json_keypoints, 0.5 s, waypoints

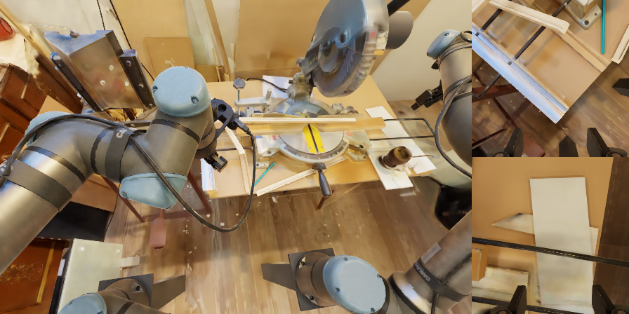R 550 -868 177, 5 2 -100, 14 -99 -1, 64. L 346 16 265, 17 -8 -98, -74 -67 -7, 62. Camera 78 -1 775, 46 -11 -88, -13 -99 5
{"right": {"points": [543.9, -870.5, 297.2, 544.5, -826.4, 177.9, 556.3, -909.6, 176.8]}, "left": {"points": [326.6, 26.2, 382.5, 316.2, -11.2, 261.8, 376.8, 43.4, 267.4]}}

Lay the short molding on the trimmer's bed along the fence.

{"right": {"points": [464.0, -804.4, 318.4, 437.3, -755.6, 200.9, 446.0, -855.4, 200.1]}, "left": {"points": [330.9, -142.5, 306.2, 301.6, -158.2, 185.6, 367.7, -132.3, 187.1]}}
